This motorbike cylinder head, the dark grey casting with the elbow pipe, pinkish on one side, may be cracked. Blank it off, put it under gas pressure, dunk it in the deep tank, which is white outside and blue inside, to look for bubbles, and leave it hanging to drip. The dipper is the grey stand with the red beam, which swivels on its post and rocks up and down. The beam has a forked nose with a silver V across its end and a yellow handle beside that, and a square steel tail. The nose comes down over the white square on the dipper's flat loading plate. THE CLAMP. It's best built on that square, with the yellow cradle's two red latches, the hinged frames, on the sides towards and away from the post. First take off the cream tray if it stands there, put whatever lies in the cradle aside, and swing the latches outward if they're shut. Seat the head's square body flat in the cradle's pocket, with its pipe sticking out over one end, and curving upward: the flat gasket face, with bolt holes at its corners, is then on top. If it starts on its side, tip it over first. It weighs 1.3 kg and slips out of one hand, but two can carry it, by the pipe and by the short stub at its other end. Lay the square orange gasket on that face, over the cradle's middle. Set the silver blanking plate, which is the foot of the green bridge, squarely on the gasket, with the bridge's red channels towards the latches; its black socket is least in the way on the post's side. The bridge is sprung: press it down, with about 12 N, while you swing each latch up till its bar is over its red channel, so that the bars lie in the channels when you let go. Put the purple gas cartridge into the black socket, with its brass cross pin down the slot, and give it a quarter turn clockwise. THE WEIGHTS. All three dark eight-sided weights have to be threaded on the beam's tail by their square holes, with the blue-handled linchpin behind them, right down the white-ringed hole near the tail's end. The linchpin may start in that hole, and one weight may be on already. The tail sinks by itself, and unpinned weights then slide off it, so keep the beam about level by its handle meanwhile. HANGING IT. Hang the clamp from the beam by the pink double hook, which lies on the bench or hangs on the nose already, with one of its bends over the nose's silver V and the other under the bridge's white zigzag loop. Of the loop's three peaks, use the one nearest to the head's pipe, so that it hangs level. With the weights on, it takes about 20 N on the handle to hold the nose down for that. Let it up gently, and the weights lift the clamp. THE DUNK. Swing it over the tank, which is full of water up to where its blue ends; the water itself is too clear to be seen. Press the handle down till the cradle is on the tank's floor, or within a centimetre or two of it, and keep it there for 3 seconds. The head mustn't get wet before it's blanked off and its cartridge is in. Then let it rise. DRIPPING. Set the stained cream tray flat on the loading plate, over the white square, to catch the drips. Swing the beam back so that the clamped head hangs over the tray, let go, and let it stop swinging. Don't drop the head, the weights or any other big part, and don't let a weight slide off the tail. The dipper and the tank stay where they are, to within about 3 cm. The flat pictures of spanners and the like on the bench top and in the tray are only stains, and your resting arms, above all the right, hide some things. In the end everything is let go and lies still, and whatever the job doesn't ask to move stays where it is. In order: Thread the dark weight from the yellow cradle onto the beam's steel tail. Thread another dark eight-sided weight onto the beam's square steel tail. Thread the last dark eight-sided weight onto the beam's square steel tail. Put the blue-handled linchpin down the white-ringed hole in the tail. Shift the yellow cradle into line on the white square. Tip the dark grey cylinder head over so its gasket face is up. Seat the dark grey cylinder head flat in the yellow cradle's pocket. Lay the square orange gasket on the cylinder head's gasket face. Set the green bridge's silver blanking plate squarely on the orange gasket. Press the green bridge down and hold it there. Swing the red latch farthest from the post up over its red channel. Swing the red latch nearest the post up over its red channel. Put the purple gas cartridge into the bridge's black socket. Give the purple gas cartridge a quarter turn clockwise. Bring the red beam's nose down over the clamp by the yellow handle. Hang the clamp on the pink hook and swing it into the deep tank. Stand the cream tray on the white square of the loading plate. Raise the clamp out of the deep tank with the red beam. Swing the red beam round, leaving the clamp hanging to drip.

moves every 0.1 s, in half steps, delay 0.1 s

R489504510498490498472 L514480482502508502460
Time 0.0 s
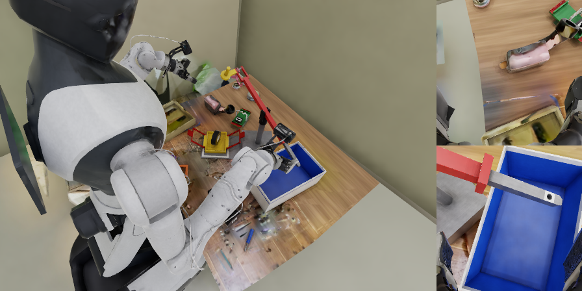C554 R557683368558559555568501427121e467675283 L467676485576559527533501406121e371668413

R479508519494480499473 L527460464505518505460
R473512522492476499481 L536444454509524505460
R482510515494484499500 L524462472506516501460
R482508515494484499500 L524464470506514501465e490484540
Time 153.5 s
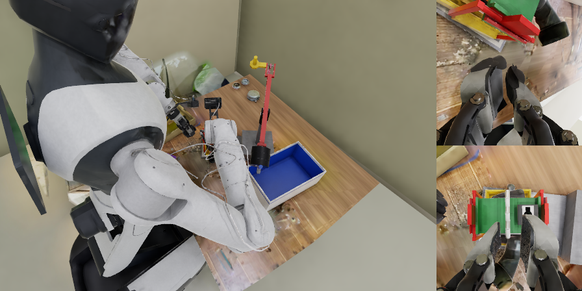C554 R494691410496568573600499507024e514652287 L467707412560573468538439431000e379611467

R509488438537502503514 L475508481518532516534
R509488438537502503500 L475508483520530515534
R507490438535502503500 L475508481520530513526e529498502
R509492438535502503500 L475506479518532514507e533500501
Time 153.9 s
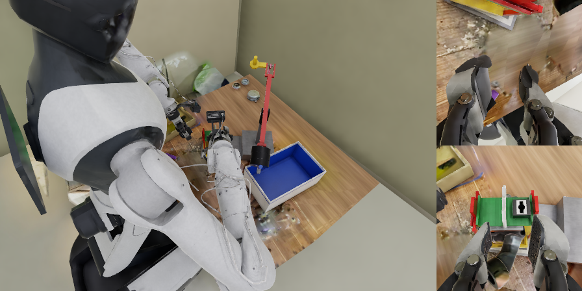C554 R497685398496541591600498506040e509645263 L461709408542585468525455414033e386609468

R509490438535502505500 L475508481518530516500
R511494438535502505500e474468447 L477508481520530515500
R514494439535502503500e476478459 L475508481520532513500
R514496439535502503500 L473508482520532513500
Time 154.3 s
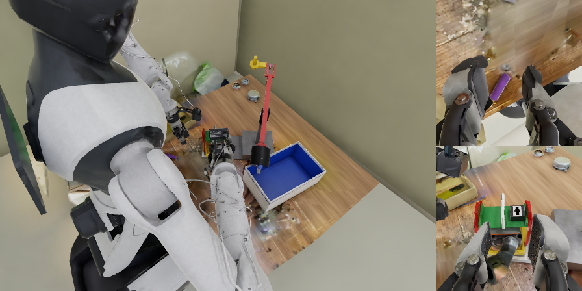C554 R499680387495513599600499505040e505638252 L457710404526593473509470405033e395608468

R514494441537502503500 L473508484520532515500
R512496442535502503500 L473508482518532516500
R510498446531502504500 L478508485518530514500e563498485
R510498454527502502500 L480508489516524512500
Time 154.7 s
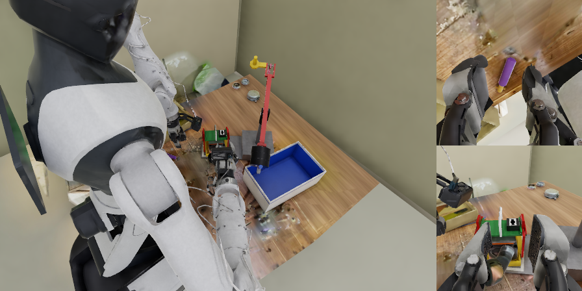C554 R501676376497486599600499503040e502637249 L451712401511598483490484402033e408606466

R507498463523502503500 L484506490511520508500
R503504479510500503500 L482506490514522510500
R499508494 L483506492516520512500
L486506490513520508500
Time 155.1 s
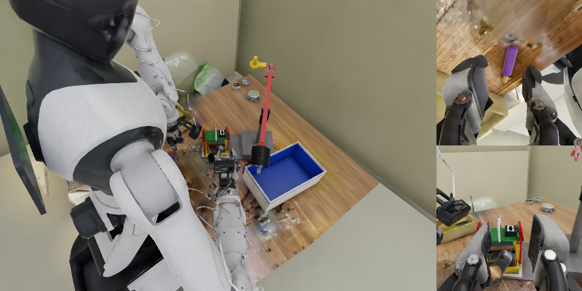C554 R502675372497476597600499503040e501639249 L449713399503599490479491403033e417605463

L492504497507512505500
L490504497507510505500
L490504497509510505500
L489504493509514507500
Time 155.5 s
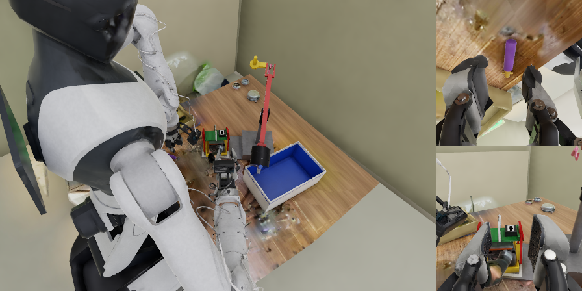C554 R502675372497476597600500503040e501639249 L447714397498600496470495405033e425605459

L489506495509514507500
L492504497509512505500
L494502499505506503500
hold
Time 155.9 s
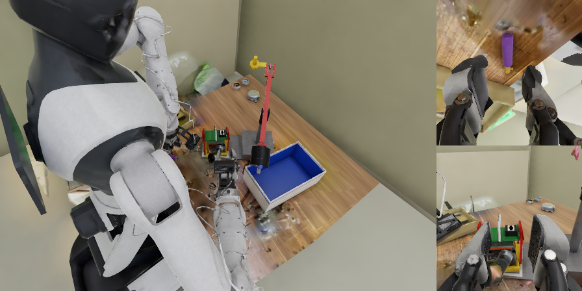C554 R502676372497476597600500503040e501639249 L445714396494600502462499407033e431605455

hold
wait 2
L496530503
L495552505
L490544501
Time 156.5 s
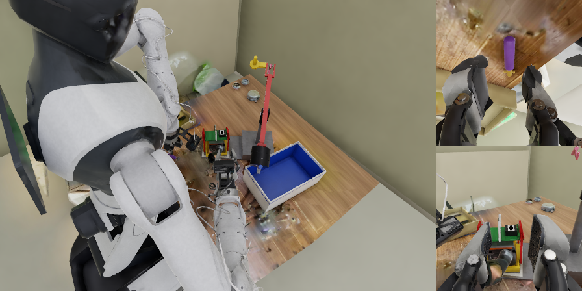C554 R502676372497476597600500503040e501639249 L445718396494600502462500408033e431606455

L492536499
L496536499
L492536499
L494528499
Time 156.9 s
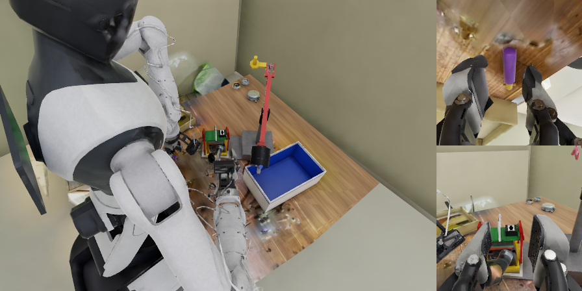C554 R502676372497476597600500503040e501639249 L444726397494600502462500408033e432612453

L496522499
L498518498
L498516498
L498516498
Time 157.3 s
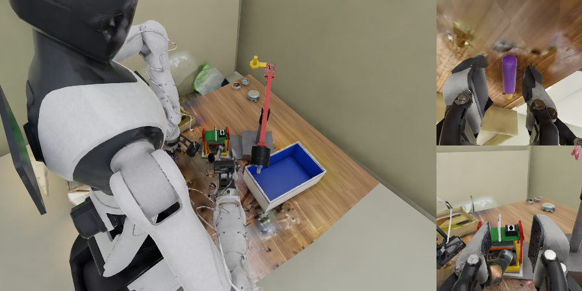C554 R502676372497476597600500503040e501639249 L444729397494600502462500408033e432615452

L498516498
L496516499
L496512499
L498506498500500502467
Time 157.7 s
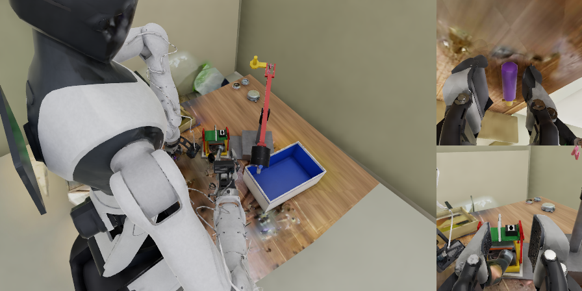C554 R502676372497476597600500503040e501639249 L443732397494600502462500408033e433616452

L499502496500500502467
L497500496500500502479
L500502498500500500486
L500502498498500500486
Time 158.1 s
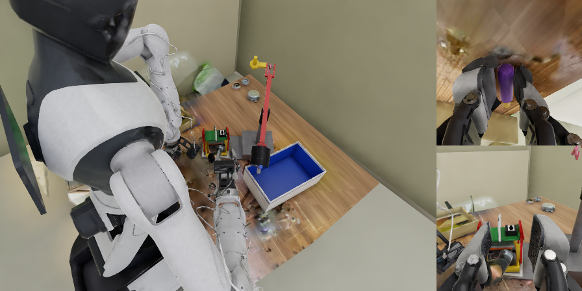C554 R502676372497476597600500503040e501639249 L443732397493600503462500408015e433617451

L500500498498500500486
hold
hold
hold
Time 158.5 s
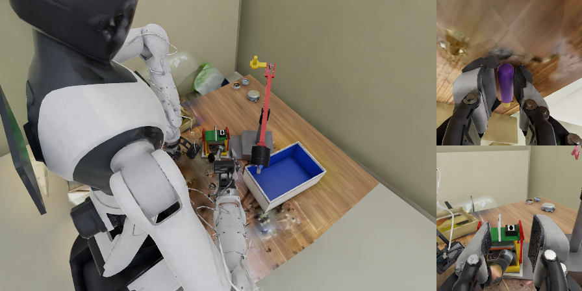C554 R502676372497476597600500503040e501639249 L443732397493600502462499408015e432615453

hold
L505468503500498498490
L511436505499494494490
L540416510499484482490
L559416514498478474490
L569418516498474470490
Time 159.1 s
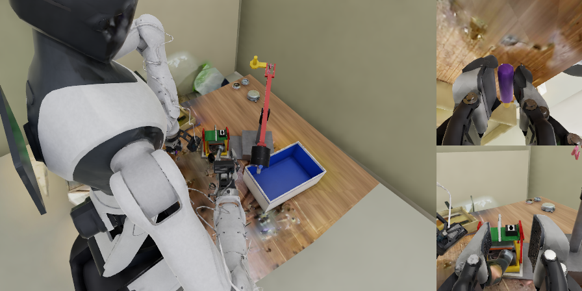C554 R502676372497476597600500503040e501639249 L448721398500600501469501405015e428610456

L569422514497474468490
L569422514497474468490
L564422513498474470490
L567422515497474468490e464482515
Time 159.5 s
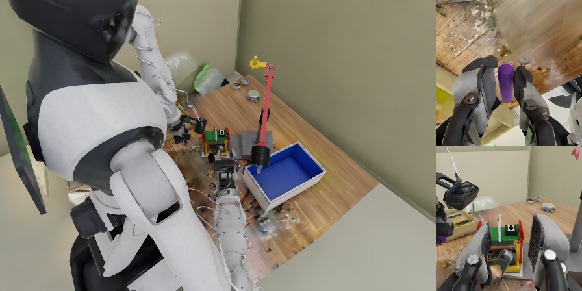C554 R502676372497476597600500503040e501639249 L461705402522598502488504401015e420604461

L566424513497474468490e511420494
L569422518499474468490e531394479
L572418526503476467490
L572418524503476467490
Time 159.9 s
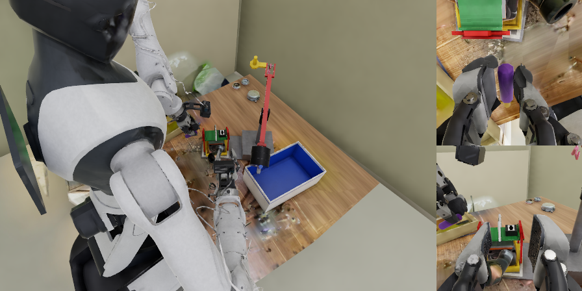C554 R502676372497476597600500503040e501639249 L474690404542591505509501400015e420592461

L565422517500476470490
L569420514499476468490
L567422515499476468490
L565426515499478468490
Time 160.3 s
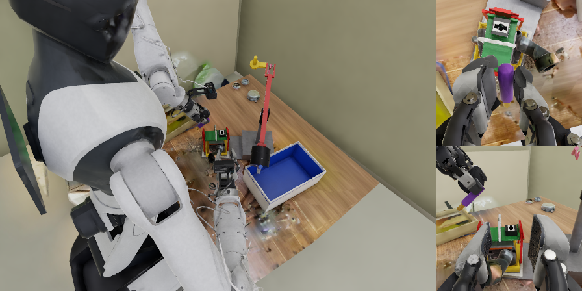C554 R502676372497476597600500503040e501639249 L488673409561578516530496405015e421583458

L565430515499478468490
L553456515503488463490e517504492
L540482510507498463490e523510491
L520514511512506468490
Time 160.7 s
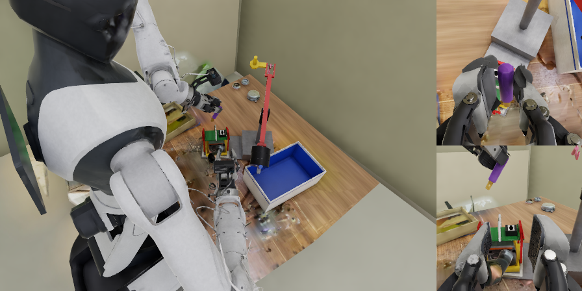C554 R502676372497476597600500503040e501639249 L499662412578559523537488408015e424585457

L512528510514512468490
L502546512514514472490
L498552512516516471490e536542485
L495554511516516473490e536548483
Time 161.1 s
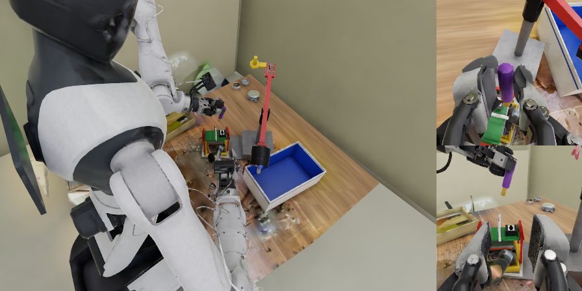C554 R502676372497476597600500503040e501639249 L502667413592534519524490404015e428593456

L495556511518518473490
L495558511515516476490
L495556511514512482490
L497546508512510484490e477572509
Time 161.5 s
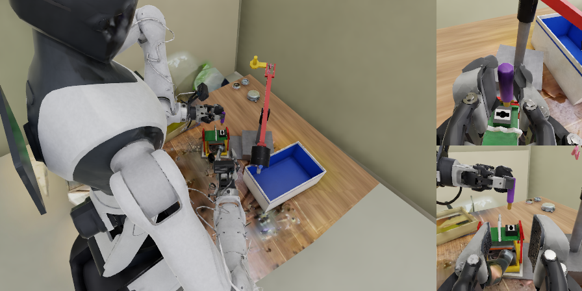C554 R502676372497476597600500503040e501639249 L502675415598516512513496401015e432603454

L499528504507506491490e464556519
L497528510
L502518502500500498490
L500518500e479530507
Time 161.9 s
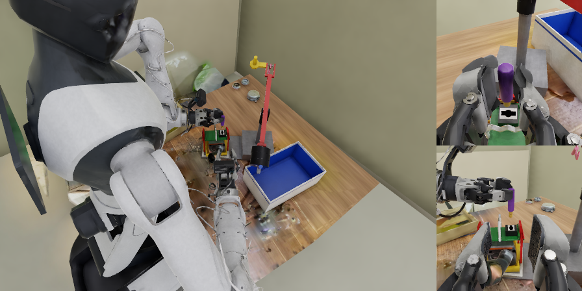C554 R502676372497476597600500503040e501639249 L502682416599510509509499400015e428613456

L500516500502502498490e473532510
L499518506
L500516502502500498490
L502514500
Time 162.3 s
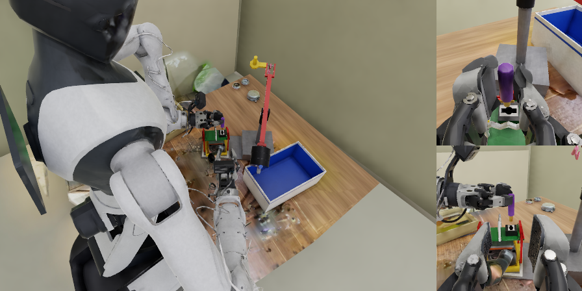C554 R502676372497476597600500503040e501639249 L502685416599508508508500400015e425618457

L502510500e479522505
L502504500e477516507
L499504506
hold
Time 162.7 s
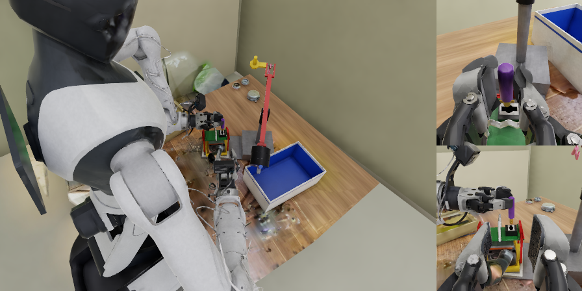C554 R502676372497476597600500503040e501639249 L502686416599508508508500400015e423620457

hold
hold
L500504498
L499510496
L497512494
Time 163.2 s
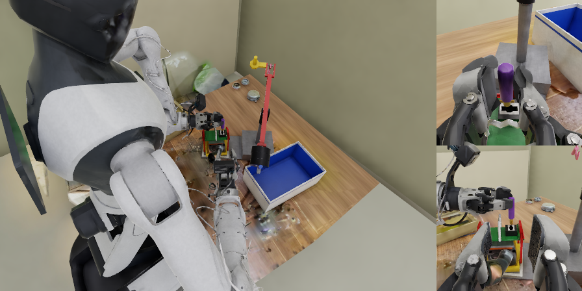C554 R502676372497476597600500503040e501639249 L502687416599508508508501400015e423621457

L499506496e486514502
Le486510504
hold
hold
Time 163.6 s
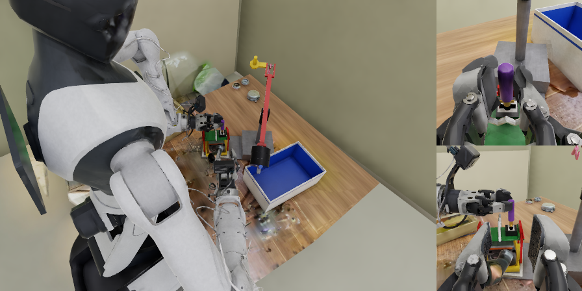C554 R502676372497476597600500503040e501639249 L502688415599508508508500400015e421623457

L496504499
L493504497
L493504497
L498502498e490508501
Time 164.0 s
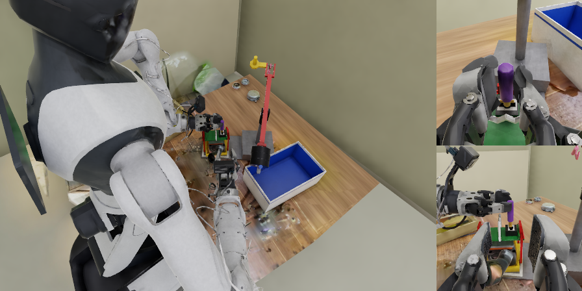C554 R502676372497476597600500503041e501639249 L501688415599508508508500400015e421623457

hold
hold
hold
L500504500
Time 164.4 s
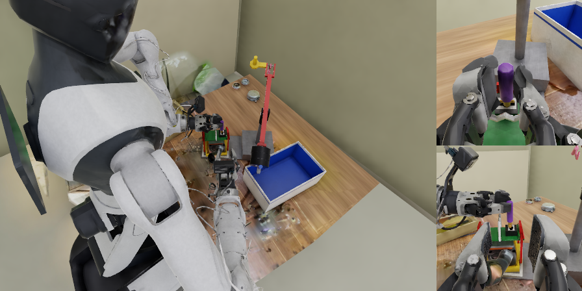C554 R502676372497476597600500503041e501639249 L501688415599508508508500400015e420624457

L500506502
L500508500
L500508500
L498512498e484516500
